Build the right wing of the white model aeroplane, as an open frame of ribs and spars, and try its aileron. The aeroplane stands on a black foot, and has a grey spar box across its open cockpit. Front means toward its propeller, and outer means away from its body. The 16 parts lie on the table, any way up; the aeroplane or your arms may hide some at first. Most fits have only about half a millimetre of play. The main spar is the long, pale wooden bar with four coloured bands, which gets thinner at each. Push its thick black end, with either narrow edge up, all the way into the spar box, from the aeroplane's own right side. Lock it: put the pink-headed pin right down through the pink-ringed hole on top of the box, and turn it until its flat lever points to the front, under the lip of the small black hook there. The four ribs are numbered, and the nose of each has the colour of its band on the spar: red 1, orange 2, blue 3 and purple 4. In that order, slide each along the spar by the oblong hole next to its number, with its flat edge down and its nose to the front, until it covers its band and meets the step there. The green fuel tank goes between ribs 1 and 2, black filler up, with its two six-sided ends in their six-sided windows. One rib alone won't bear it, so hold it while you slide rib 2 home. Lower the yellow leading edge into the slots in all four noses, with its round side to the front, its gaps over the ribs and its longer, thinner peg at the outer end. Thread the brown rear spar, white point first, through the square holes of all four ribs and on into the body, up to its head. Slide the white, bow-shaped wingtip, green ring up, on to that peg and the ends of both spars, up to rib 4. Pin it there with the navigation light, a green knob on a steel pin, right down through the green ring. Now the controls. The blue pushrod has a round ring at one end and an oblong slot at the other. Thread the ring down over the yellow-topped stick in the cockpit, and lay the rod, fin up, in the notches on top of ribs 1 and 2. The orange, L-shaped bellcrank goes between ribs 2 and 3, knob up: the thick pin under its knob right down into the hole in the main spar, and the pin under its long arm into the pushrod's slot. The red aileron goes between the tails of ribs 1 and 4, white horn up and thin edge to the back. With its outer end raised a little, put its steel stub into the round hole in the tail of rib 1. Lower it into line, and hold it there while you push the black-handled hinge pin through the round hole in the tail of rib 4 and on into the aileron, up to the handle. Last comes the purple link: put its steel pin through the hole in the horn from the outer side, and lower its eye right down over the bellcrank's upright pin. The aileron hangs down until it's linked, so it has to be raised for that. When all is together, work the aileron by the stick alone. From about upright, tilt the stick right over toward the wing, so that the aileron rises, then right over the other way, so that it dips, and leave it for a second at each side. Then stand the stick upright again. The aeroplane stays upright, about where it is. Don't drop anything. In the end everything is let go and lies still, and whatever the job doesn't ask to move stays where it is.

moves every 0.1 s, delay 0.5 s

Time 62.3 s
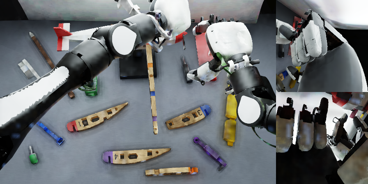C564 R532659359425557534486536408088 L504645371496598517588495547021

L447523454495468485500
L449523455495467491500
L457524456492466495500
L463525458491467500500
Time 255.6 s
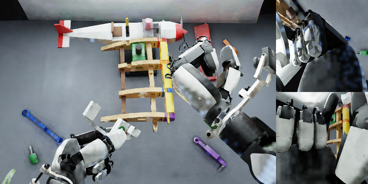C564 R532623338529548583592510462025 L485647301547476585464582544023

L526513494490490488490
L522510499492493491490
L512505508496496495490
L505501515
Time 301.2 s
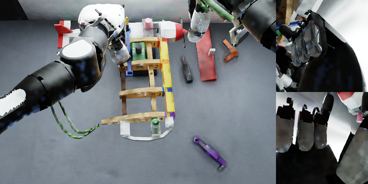C564 R529645369450586490490483402050 L486651356570571505495498600022

R525516501505498486500
R518511501504498490500
R514508501503498492500
R507505500501499496500
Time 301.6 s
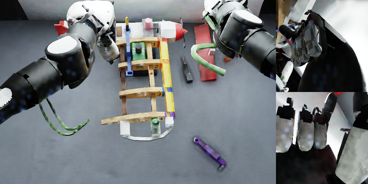C564 R552659371486599503490502401031 L480650357570571506494498600022

R502502500
hold
hold
hold
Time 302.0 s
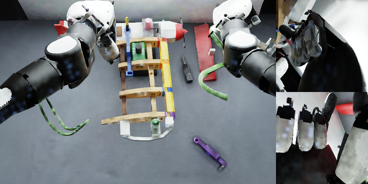C564 R561665372503599510494510401031 L480650357570571506494498600022

hold
hold
R499508501
R499516501
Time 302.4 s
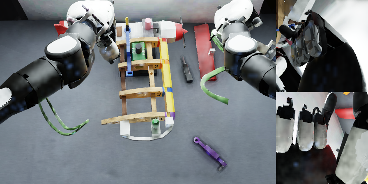C564 R563666371505599510494511401031 L480649357570571506494498600022

R499521500
R498523499
R497518499
R497514499
R498511500
R498509500
R499505500
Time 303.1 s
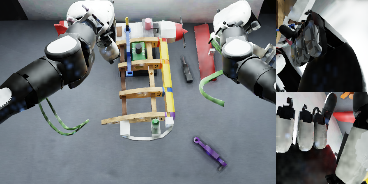C564 R563671372505599511493511401031 L480649357570571506494498600022

R499502499
hold
hold
hold
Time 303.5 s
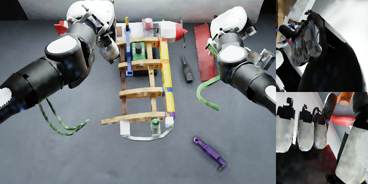C564 R563676372505599511494511401031 L480649357570571506494498600022

R501501500500500500471
R502500500500500500471
R502500500500500500485
R501500500500500500491
R501500500500500500491
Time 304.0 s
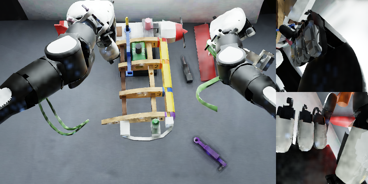C564 R562676372506599510494511401031 L480649357570571506494498600022

R501500500500500500491
R501489500 L499494494497498496540
R500478500 L499488489494496493540
R498468501501499502491 L498483482491493488540
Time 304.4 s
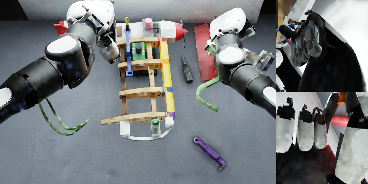C564 R562677372506599511494511401014 L480649357570571506494498600022

R499463501501497504491 L497482477488492485540
R490463494502487509491 L496487470484490482536
R481462489503479514491 L495492466482488480526
R473461482502473515491 L494501464481488480516
R469459479502472515491 L494507464481488480510
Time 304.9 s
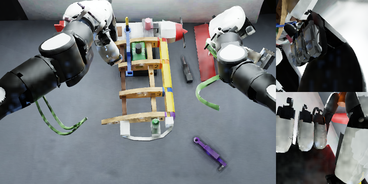C564 R561673371505599510496510401014 L481647354575566504491504599050

R464462476500472515491 L494513469484489483507
R460466475498471513491 L494517475487491487505
R454471474496471511491 L495517481491494490500
R448474474494470510491 L497516484493496492500
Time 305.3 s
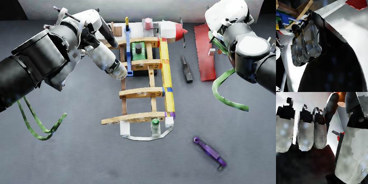C564 R552659368489599511515513402014 L482642342589545503482529594083

R446481474491470505491 L498513488494497494500
R443486474489471502491 L498511491495497495500
R448494478490475497491 L499506495498498497500
R452499480490480496491 L499503498
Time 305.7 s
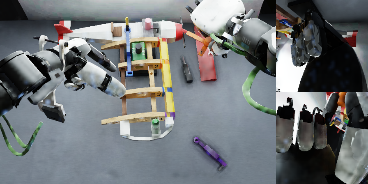C564 R535646359466594500549518415014 L481647331597525509479552583087

R463508486492486496491
R473514490494490497491
R484515495497495498491
R492515499
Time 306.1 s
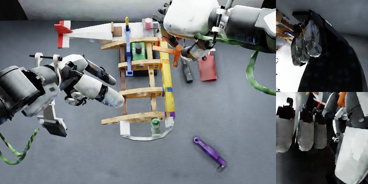C564 R516639348464589473576511436014 L480651327598517512480560577087

R496508500
R498503500
hold
R498499501
